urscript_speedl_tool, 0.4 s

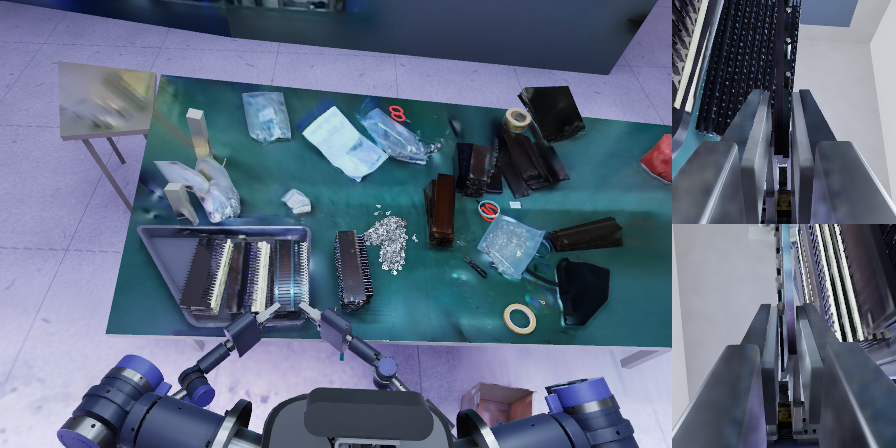R -76 1204 500, -79 7 61, 1 99 -11, 8. L -160 1202 496, 71 8 70, 1 -100 10, 9. Camera 1339, 2 83 56, 100 -2 0

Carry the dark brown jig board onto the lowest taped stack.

speedl(in_tool([-0.019, 0.025, 0.038, -0.04, 0.00, 0.05]), a=5) # right
rq_move(249) # right
speedl(in_tool([0.035, -0.024, -0.022, 0.04, 0.00, -0.07]), a=5) # left
rq_move(248) # left
